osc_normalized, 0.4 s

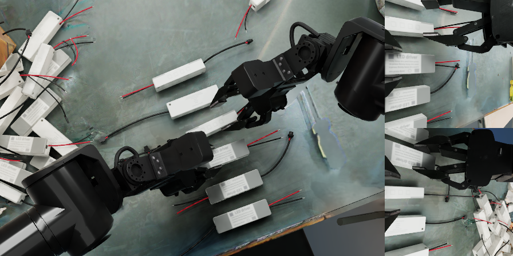R 396 -92 71, -6 71 -71, 100 9 0, 39. L 331 -38 52, 0 -71 -71, -100 0 0, 31. Camera 221 35 975, 19 -7 -98, -35 -94 0

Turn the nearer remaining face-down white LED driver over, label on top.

[-0.008, -0.004, -0.195, 0.000, 0.000, 0.000, 0.29, 0.011, 0.003, -0.159, 0.000, 0.000, 0.000, 1.00]
